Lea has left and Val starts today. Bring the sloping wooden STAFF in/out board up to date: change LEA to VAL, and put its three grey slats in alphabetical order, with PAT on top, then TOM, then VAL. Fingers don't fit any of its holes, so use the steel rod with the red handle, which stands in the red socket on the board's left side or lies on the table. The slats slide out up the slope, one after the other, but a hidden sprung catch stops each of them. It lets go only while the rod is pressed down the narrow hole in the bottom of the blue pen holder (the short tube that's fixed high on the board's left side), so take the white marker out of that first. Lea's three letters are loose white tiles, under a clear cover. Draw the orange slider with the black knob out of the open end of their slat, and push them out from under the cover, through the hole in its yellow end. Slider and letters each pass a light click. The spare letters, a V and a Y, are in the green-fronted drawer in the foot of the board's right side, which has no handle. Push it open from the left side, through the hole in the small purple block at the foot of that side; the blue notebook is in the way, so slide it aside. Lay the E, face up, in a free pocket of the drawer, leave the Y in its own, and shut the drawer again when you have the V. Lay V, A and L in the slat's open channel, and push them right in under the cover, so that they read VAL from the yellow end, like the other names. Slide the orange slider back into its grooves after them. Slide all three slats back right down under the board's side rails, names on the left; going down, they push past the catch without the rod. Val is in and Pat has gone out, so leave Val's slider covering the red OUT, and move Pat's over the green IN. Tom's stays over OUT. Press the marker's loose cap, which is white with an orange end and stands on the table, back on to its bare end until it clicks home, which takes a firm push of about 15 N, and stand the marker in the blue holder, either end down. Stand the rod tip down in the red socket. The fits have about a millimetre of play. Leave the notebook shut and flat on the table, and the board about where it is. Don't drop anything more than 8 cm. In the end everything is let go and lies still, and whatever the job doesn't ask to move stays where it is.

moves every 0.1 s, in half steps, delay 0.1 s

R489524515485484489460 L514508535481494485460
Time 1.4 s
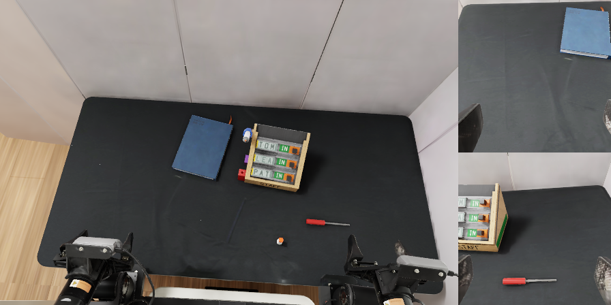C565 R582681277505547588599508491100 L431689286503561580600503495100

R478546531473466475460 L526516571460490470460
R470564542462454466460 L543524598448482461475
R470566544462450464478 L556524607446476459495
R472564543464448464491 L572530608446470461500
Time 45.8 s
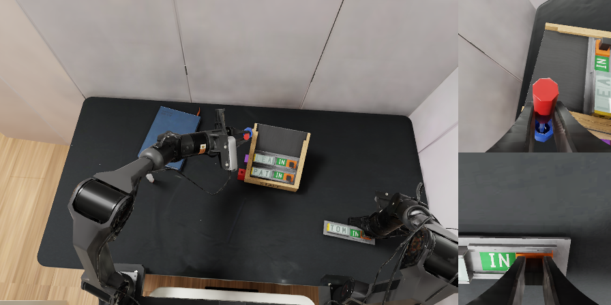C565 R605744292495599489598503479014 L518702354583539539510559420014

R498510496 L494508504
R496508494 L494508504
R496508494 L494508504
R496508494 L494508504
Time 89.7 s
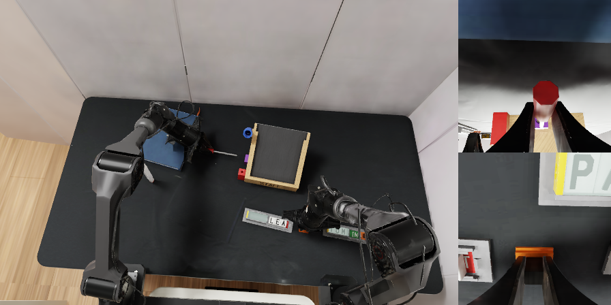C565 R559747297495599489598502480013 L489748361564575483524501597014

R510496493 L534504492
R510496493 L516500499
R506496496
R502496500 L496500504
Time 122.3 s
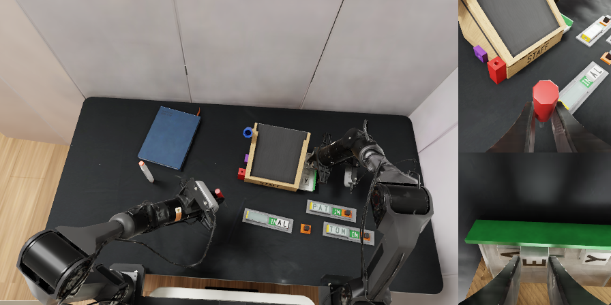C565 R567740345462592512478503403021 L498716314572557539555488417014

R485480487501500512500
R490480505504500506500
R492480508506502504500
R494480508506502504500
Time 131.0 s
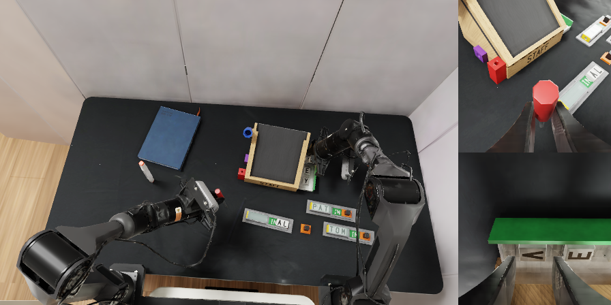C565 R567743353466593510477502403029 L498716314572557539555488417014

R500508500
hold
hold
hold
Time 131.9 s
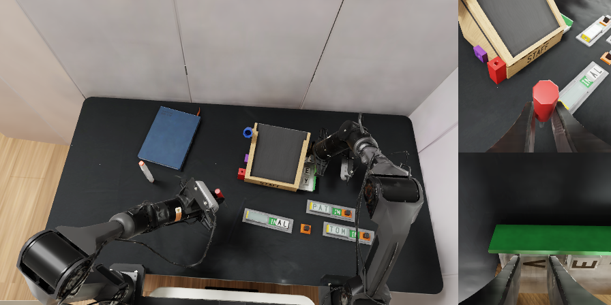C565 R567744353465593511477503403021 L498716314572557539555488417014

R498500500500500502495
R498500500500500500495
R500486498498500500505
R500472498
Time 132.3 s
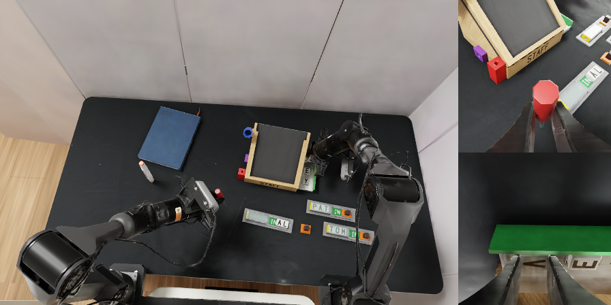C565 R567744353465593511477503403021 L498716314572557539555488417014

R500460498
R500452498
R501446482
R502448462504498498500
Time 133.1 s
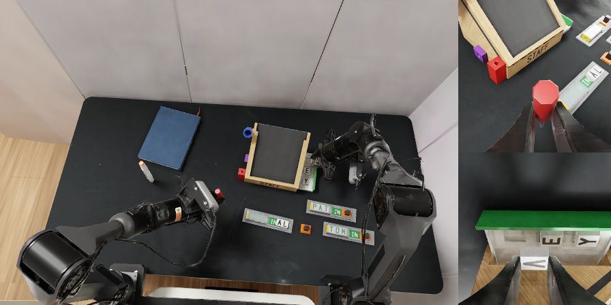C565 R574736346464593511477503403021 L498716314572557539555488417014

R559524483
R532544490
R498550500
R476552507
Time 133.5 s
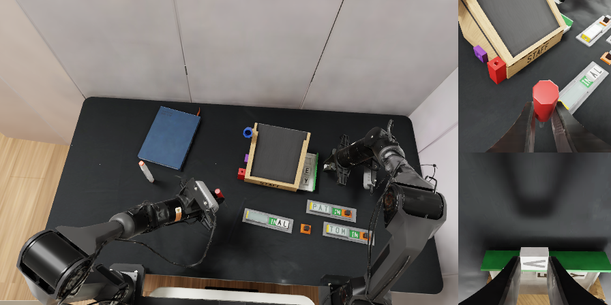C565 R580741344464593510478501403021 L498716314572557539555488417014

R453532514
R433514519
R423502520
R419498522
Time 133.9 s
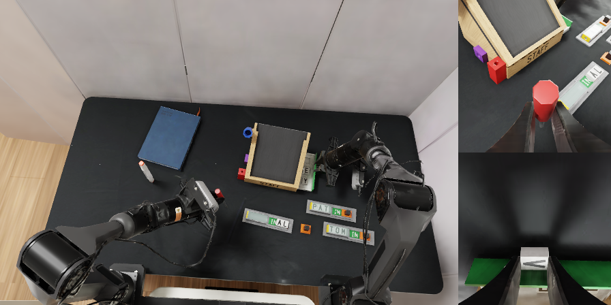C565 R571745346464593510478503402021 L498716314572557539555488417014

R429498520
R443498517
R467500512
R484500509
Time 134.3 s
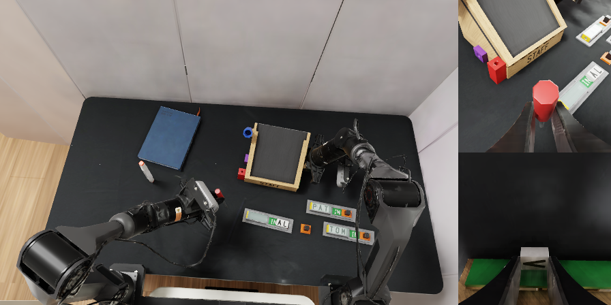C565 R562745348464593510478502402021 L498716314572557539555488417014

R492498506
R494498506
R494498506
R494500506
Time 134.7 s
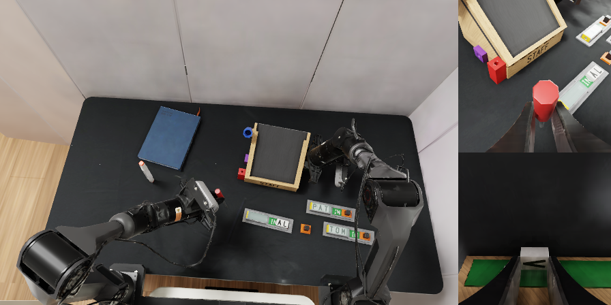C565 R562745348465593510478502403021 L498716314572557539555488417014

R494500506
R494498504
R494498502
R494498502
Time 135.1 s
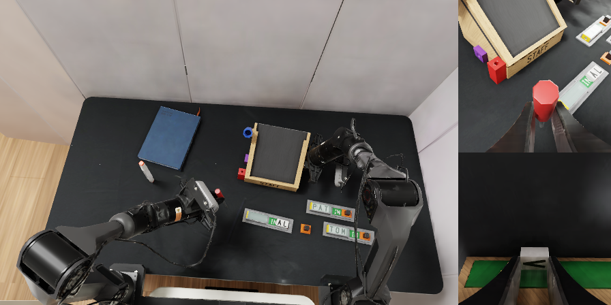C565 R562745348465593510477502403021 L498716314572557539555488417014

R494498502
R518476495
R542452490
R547432474504482496500
R546420456505466490500
R535434436505446484500
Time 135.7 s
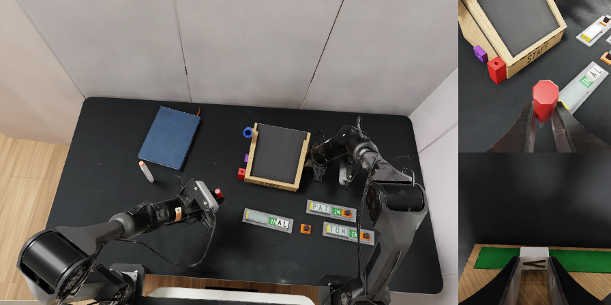C565 R564736347465593511485506401021 L498716314572557539555488417014

R524452423505434480500
R516470417503428480500
R508476419503424480500
R504482426501424482500
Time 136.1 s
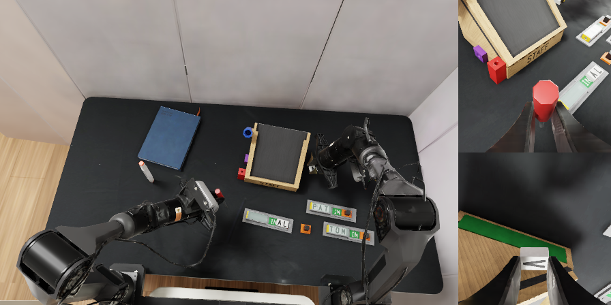C565 R565729336473596502530510405021 L498716314572557539555488417014

R502486430499422482500
R499490434497422482500
R497492438497424482500
R493496442495424482500
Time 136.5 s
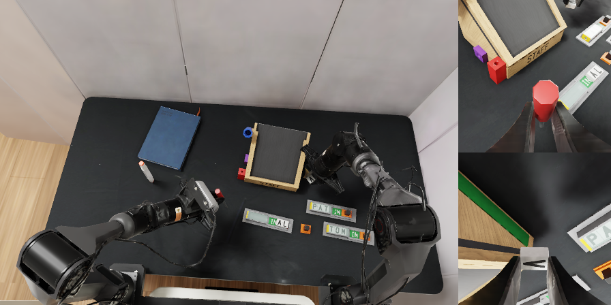C565 R562728328481598494564508424021 L498716314572557539555488417014

R491500446495424482500
R489504450493424484500
R490506452491424484500
R488506455491424484500
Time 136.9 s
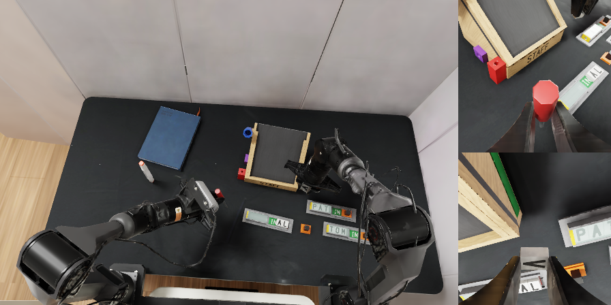C565 R556728322492599487591502458021 L498716314572557539555488417014

R486510457491424484500
R486514459489424483500
R486516461489424483500
R486518463489424481500
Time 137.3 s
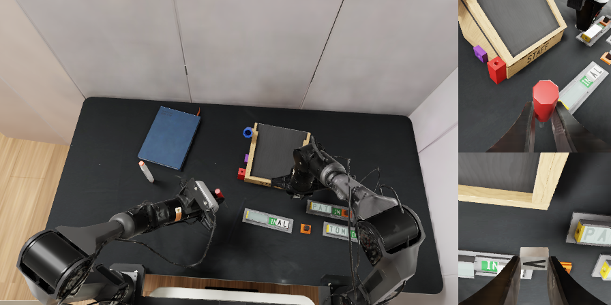C565 R549730317505599484600495501021 L498716314572557539555488417014

R486518465489424481500
R486518465487424481500
R486518467487424481500
R486518469489424481500
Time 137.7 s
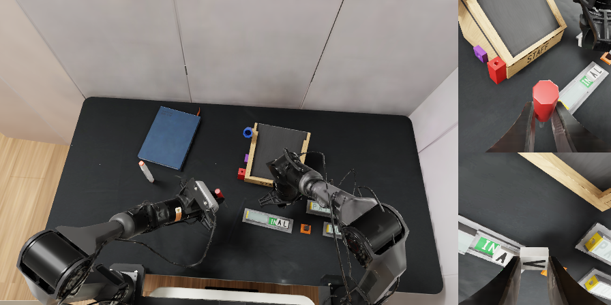C565 R542733311519597486589489545021 L498716314572557539555488417014

R485516473491426482500
R487516473493426482500
R489516475493426482500
R491516476493424482500
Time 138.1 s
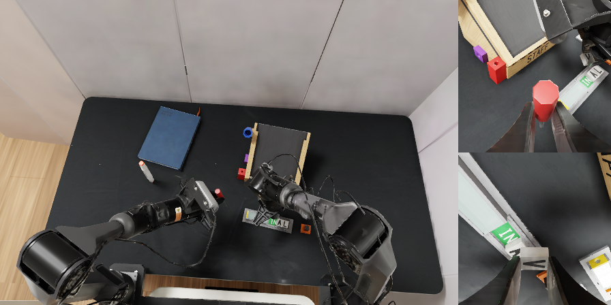C565 R535735305532595495556486581021 L498716314572557539555488417014

R489516481493424482500
R497530488495442486500
R506544494497460488500
R514536499500480492500
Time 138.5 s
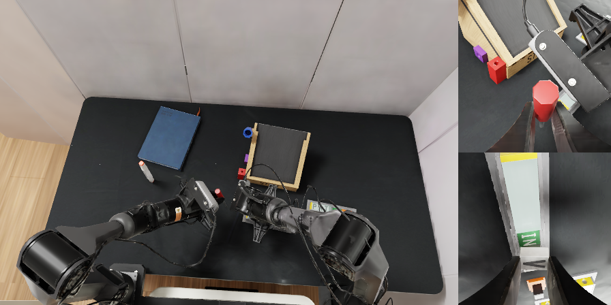C565 R532740302538593504527486595021 L498716314572557539555488417014

R516520505500492494500
R516506505
R516502505
R516500507
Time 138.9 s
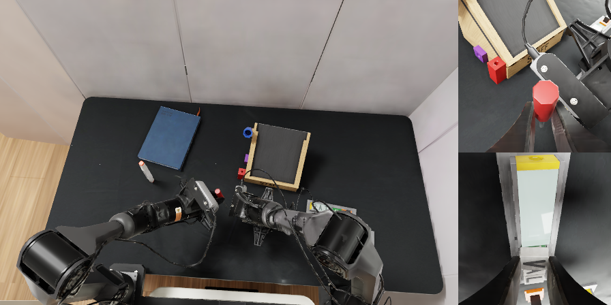C565 R532741302538592504525485596021 L498716314572557539555488417014

R516500505
R516502505
R512502503
R508500502
R504500502
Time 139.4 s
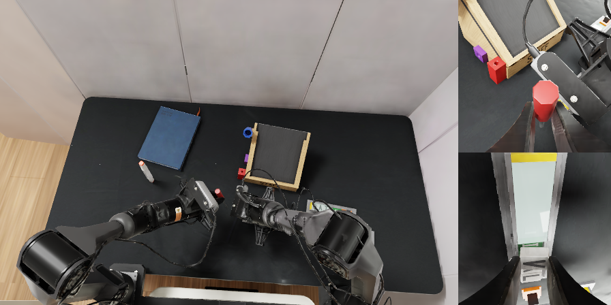C565 R534742303539592505524485596021 L498716314572557539555488417014

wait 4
R500508498
R498516498502502502500
R498516498
R496514500
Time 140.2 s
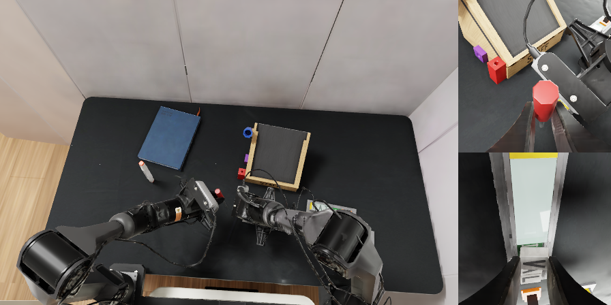C565 R534743302539592505524485596021 L498716314572557539555488417014

R496508494
R493504488
R495504490490502503500
R498506496480502505500
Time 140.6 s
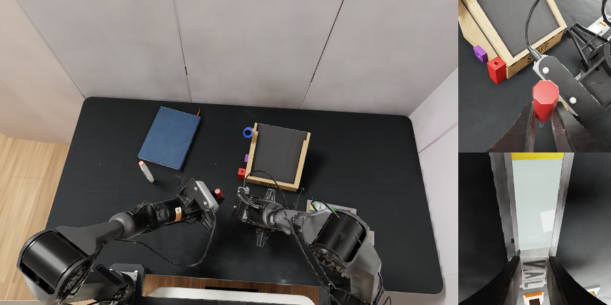C565 R534744302539592504524485596021 L498716314572557539555488417014

R496506496478502505500
R498504496480502505500
R498500494488502503500
R498500494492502500500
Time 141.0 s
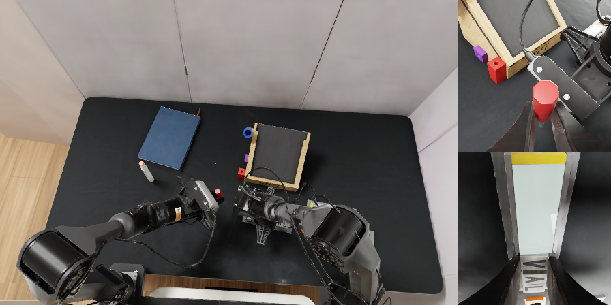C565 R534745302536593496524495597021 L498716314572557539555488417014

R498500494
R498500494
R498500496
R498500496
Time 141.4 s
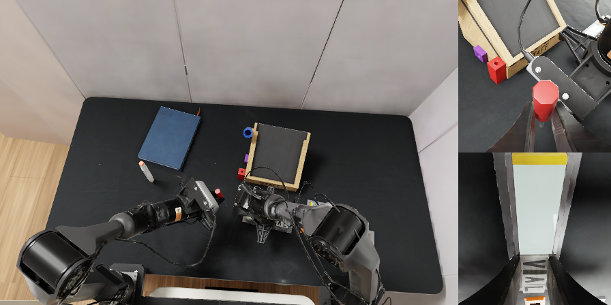C565 R534745302537593494525496597021 L498716314572557539555488417014

hold
hold
hold
hold
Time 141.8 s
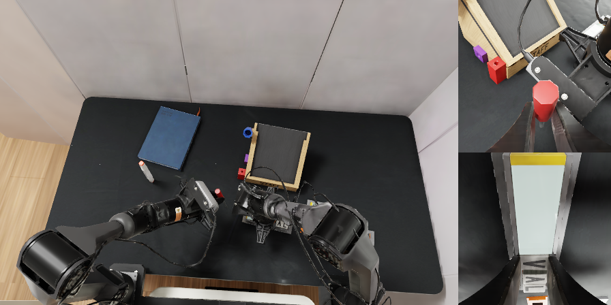C565 R534745302537593493525497597021 L498716314572557539555488417014

hold
R500498500500500500514
R500500500500500500511
R500500500500500500505
hold
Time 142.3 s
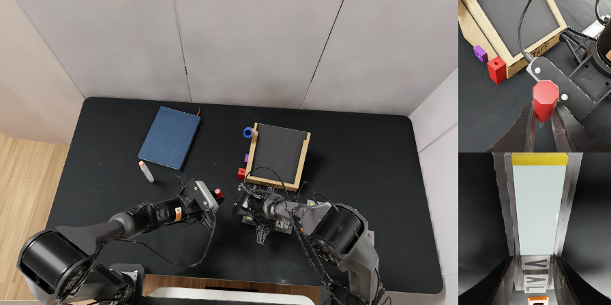C565 R534745301537593493526497597032 L498716314572557539555488417014

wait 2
R502476500502504502509
R506454500502510502509
R520456497506532506505
R532468496511554509500
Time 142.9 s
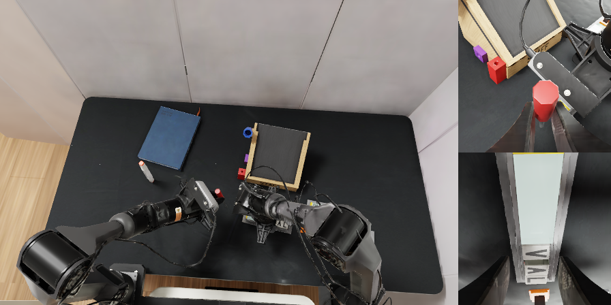C565 R536740301535593491534496594040 L498716314572557539555488417014

R542480494511570511500
R546488490511574513500
R540490494513574515500
R538492496515574515500
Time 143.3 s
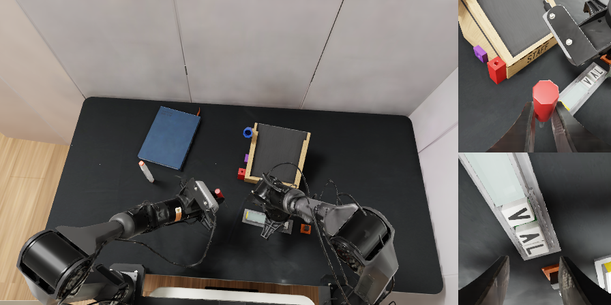C565 R543738300527595484565495576040 L498716314572557539555488417014

R536492496515574513500
R538494496515574513500
R536496498515574513500
R536498498515574513500
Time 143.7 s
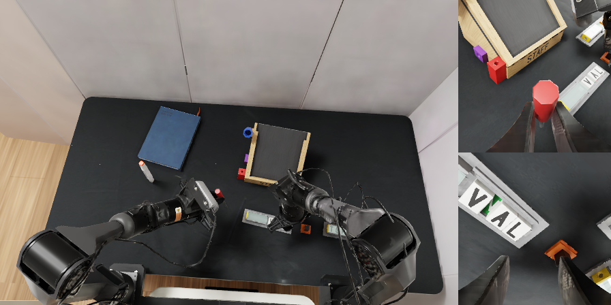C565 R550737298514597481590495543040 L498716314572557539555488417014

R536500498515574513500
R536502498515576513500
R532504498515568511500
R526506501513560509500
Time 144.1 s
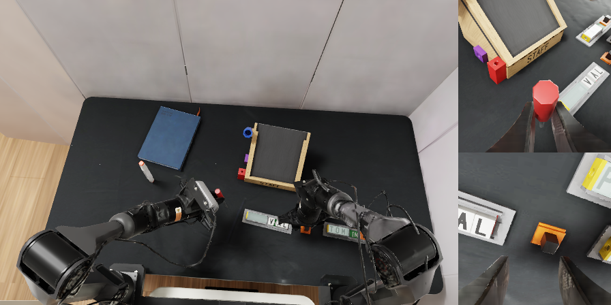C565 R557737297502599483600498503040 L498716314572557539555488417014

R518504503510546507500
R514504503510536505500
R506500506508520504500
R502500506506510504500
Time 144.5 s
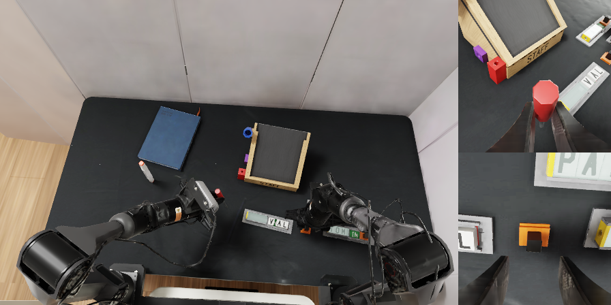C565 R560738296497599486598500482040 L498716314572557539555488417014

R500498506506506502500
R498498506506504502500
R498498506506502502500
R498498506506502502500
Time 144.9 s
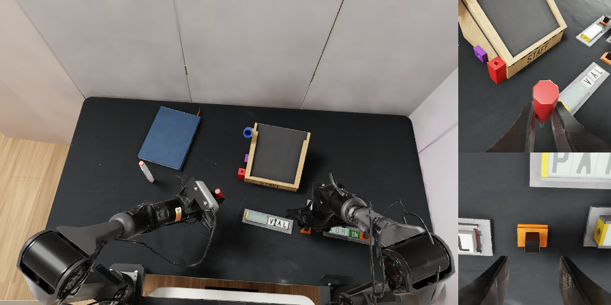C565 R560738296496599487598501481040 L498716314572557539555488417014

R498500504
hold
hold
hold
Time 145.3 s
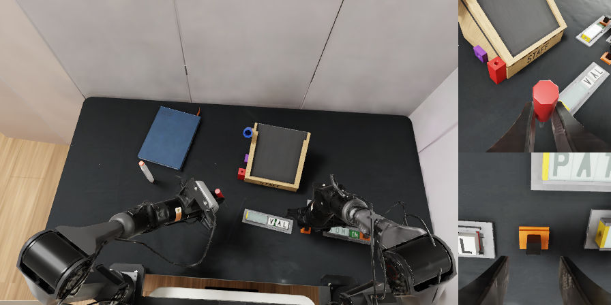C565 R560738297496599489598502480040 L498716314572557539555488417014

hold
R500516502500502500490 L536506490
R500532504500502500490 L573512480
R500542502498502500495 L595514477
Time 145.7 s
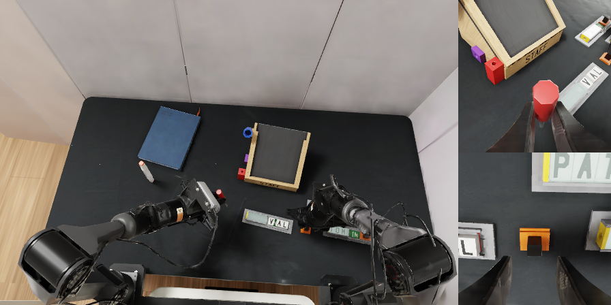C565 R560739297495599490598503480031 L503717312573557538554488417014

R502548498 L597514479500494502490
R502534498 L569524486500494502490
R502520498 L544536494
R502510498 L508550492496498508490
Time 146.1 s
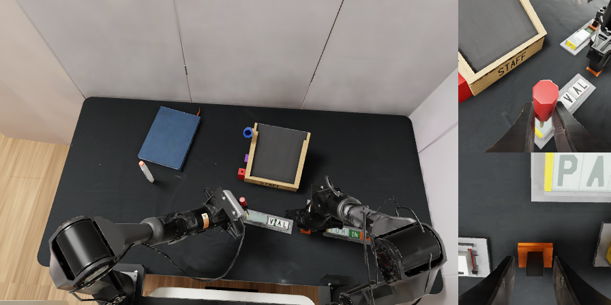C565 R560744298495599490598503479031 L516722309571558539555489417014

R502508496 L487554487493500514490
R502506496 L473562481491500520490
R502506496 L461580474485500529490
R502506496 L461578474485500527490
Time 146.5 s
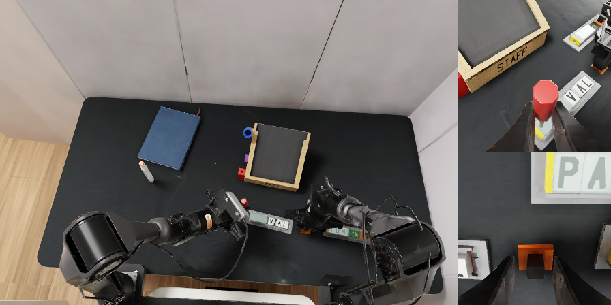C565 R560745297495599489598502479031 L517724309571558541556489418014

R502504498 L463574474485500527490
L461574474485502527490
L461574474485502527490
L461574472485502527490
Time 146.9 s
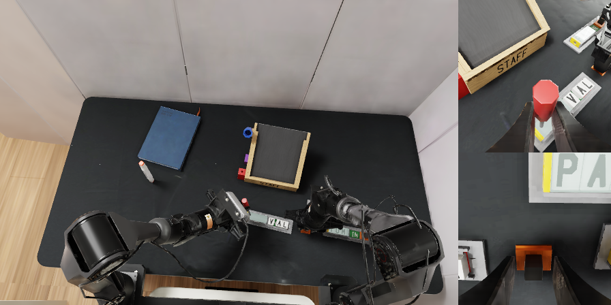C565 R560745297495599488598502479031 L517724309571557541556488418014

L462574472485502527490
L462572472485502527490
L461572474485500527490
R500500500500498500470 L461574474485500529490
R500500500500498500470 L461574474485502529490
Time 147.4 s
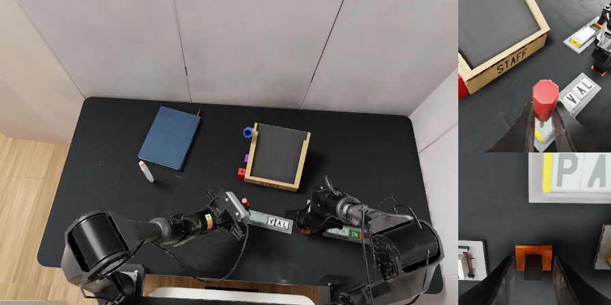C565 R560745297495599488598502479016 L517724309571557541556488418014

R500500500500500500485 L461574472485502529490
R500500500500500500488 L461574472485502529490
R500500500500500500488 L461574474485502529490
R500500500500500500488 L461574472485502529490
R496486500502508494490 L461574472485502529490
R492472500501516490490 L461574472485502529490
